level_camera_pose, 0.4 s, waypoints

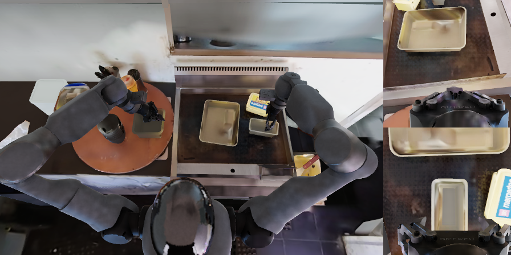R 347 981 487, -1 100 0, 19 0 98, 94. L -143 899 461, 50 86 6, -9 12 -99, 0. Camera 1182, -2 90 43, 100 2 0
R587745372499600500519500598094 L464725365550586506491512401000

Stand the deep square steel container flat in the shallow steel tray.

R587745372499600500519500598093 L434751365550586508499510400046
